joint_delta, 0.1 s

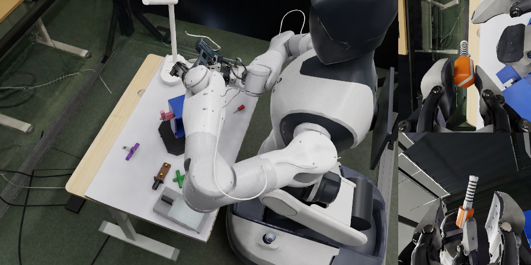R joints -52 -52 21 -133 57 -12 -71, 450 -52 321, 98 17 5, -4 50 -87, 54. L joints -13 -45 6 -118 35 -8 -40, 462 -2 353, 59 -58 -57, -72 -5 -69, 25. Camera 110 743 1244, 19 -51 -84, -94 -35 0

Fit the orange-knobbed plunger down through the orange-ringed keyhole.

R487552469488432509563516 L469482468496393548403475
